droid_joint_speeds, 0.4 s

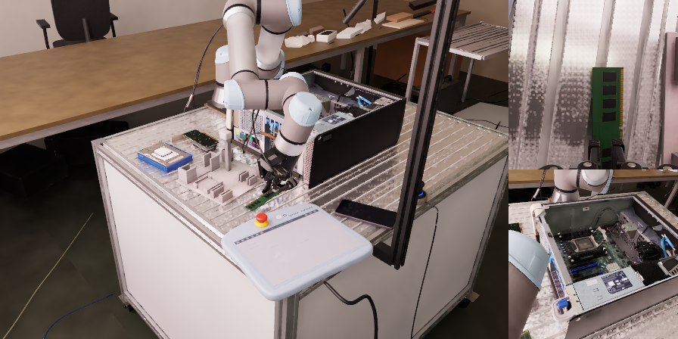R joints 54 -43 65 -98 -103 -132, 616 -353 39, -36 -5 -93, -92 -14 36, 12. Camera 1422 -1109 746, -65 57 -50, 66 76 0

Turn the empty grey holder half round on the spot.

[-0.06, -0.17, 0.09, 0.04, 0.08, 0.35, 0.71]
